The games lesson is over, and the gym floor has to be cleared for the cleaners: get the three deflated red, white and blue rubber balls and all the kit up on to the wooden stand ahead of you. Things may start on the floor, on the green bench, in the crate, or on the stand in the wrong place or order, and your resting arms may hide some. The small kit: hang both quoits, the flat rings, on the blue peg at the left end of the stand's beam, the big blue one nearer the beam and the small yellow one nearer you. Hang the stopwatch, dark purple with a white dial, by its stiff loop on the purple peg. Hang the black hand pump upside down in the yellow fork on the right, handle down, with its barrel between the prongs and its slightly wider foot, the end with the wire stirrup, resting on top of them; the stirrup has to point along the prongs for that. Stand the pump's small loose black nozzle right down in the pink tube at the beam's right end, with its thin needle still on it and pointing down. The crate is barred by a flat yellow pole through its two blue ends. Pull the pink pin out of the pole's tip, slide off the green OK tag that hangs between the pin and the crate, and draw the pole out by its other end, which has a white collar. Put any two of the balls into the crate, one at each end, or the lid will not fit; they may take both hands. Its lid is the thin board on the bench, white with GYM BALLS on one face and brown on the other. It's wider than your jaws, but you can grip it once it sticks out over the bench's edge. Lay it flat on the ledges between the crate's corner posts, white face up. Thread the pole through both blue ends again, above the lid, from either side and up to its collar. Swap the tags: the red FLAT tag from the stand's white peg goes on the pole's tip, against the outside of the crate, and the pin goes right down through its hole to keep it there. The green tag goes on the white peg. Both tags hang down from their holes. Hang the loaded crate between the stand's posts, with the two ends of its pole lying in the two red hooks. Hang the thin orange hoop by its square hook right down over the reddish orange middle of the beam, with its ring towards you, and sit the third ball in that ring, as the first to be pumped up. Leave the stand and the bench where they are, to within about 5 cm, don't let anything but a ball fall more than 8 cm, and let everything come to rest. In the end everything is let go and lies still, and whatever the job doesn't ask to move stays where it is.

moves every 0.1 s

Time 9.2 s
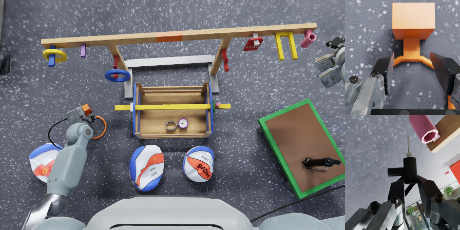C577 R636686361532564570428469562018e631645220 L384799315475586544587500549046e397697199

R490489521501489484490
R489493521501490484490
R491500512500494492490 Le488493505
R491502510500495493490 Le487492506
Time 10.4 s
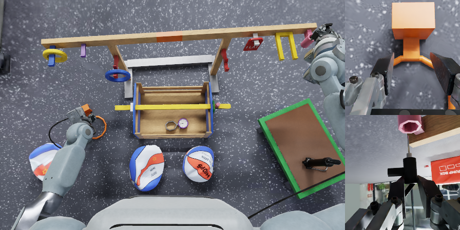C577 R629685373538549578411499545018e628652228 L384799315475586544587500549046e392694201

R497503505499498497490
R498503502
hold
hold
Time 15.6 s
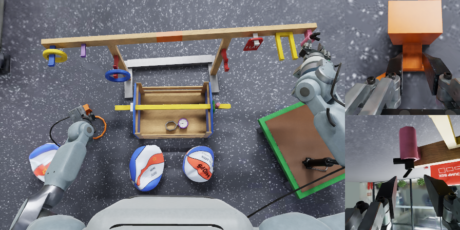C577 R622692362539549578410500544036e630650221 L382805318476586544587500548024e392695206

R497496498 L501485499
R500498500 L500479503
R500497500 L498477507
R500497500 L499481506
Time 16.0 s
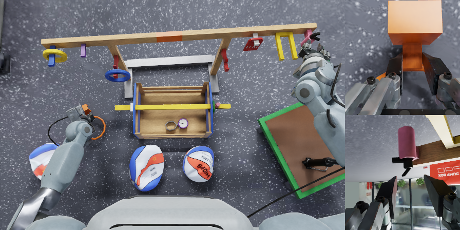C577 R622692362539548578410500544036e630649220 L383800316476587543587500548024e390693204

L499486505
L499488505e489492503
L499488505e488491504
L499487506
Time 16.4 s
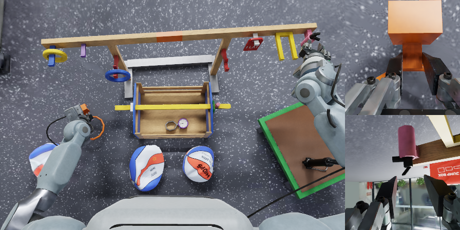C577 R622692362539548579410500544036e630649220 L382796316476587543587500549024e387691203

L501487507
L500488505
L499491505
L499493505
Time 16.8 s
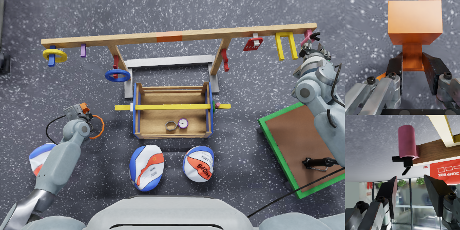C577 R622691362539548579410500544036e630649220 L383794317476587543588500548024e386690203

L499495504e494495504
L498495505e494495504
L499495505
L499495505
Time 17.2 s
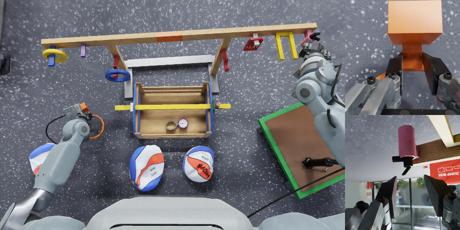C577 R622691362539548579410500544036e630649220 L383794317476587544588500548024e385690203

L499496504
L499498503
hold
hold
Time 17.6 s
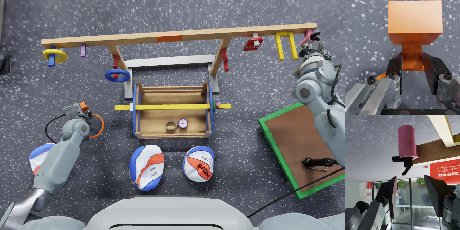C577 R622691362539548579410500544036e630649220 L382793318476586544587500548024e385689204

hold
R500504490503501499529 L506488502500501499490
R499508480506503498529 L512477505500503498490
R497514475505504499520 L517468509502504498490
